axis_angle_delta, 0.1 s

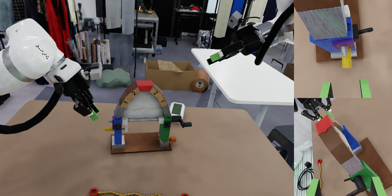R 603 -236 360, -10 89 -45, 85 -15 -50, 60. L 496 173 177, 11 -49 -87, -99 -14 -5, 35. Camera -115 16 593, 87 -3 -49, -1 -100 6

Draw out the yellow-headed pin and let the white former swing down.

right rotation: 0.22 -0.41 0.89 0.1; gripper: 6.0
left position: 0.1 -0.3 -0.6; rotation: 0.06 -0.46 -0.88 1.0; gripper: 3.6
